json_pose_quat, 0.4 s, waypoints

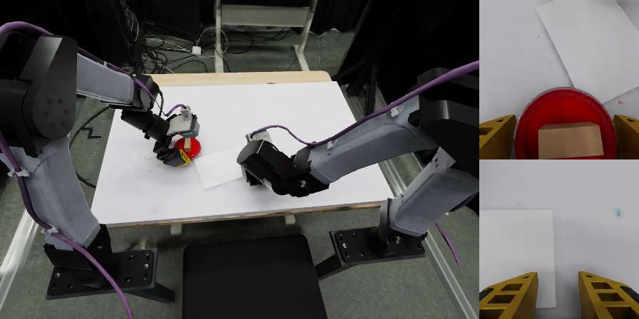R 242 -45 24, 71 16 -69, 23 -97 1, 31. L 307 134 28, -9 -66 -74, -99 14 0, 81. Camera -110 62 583, 55 -10 -83, -11 -99 5
{"right": {"position": [0.242, -0.045, 0.024], "rotation": [0.041, -0.913, -0.110, -0.391], "gripper": 0.031}, "left": {"position": [0.307, 0.134, 0.028], "rotation": [0.271, 0.610, -0.706, 0.237], "gripper": 0.081}}

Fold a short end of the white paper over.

{"right": {"position": [0.242, -0.044, 0.024], "rotation": [0.042, -0.912, -0.111, -0.392], "gripper": 0.030}, "left": {"position": [0.302, 0.136, 0.028], "rotation": [0.271, 0.612, -0.705, 0.235], "gripper": 0.070}}
